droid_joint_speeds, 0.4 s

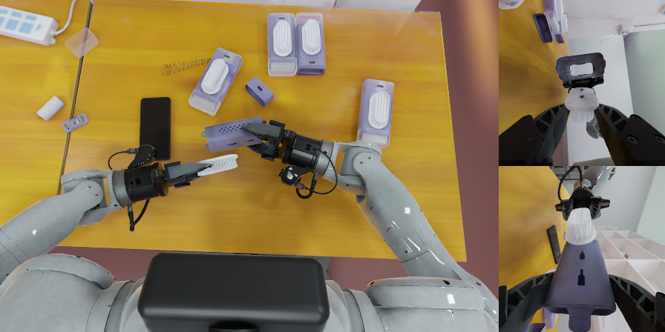R joints -100 -49 68 -111 -61 -44 -9, 323 3 130, 27 96 0, 5 -1 100, 75. L joints 127 -21 -80 -117 -109 30 -39, 239 83 129, 27 -96 -2, -7 -4 100, 34. Camera 96 -10 765, 23 1 -97, 3 -100 0

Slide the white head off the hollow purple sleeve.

[-0.08, 0.81, 0.03, -0.22, 1.64, 0.22, 0.85, 0.56, 1.47, -0.38, -1.31, -0.43, 1.00, -0.67, 0.02, 1.00]
